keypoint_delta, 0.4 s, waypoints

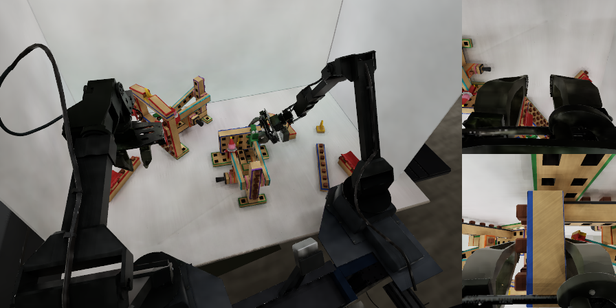R 61 745 718, -85 50 -16, 19 0 -98, 43. L -215 480 376, -3 100 8, -97 -1 -24, 26. Camera 828, -1 76 65, 100 1 0

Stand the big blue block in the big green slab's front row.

R500503496508500458492500542 L500500500496500499505500501
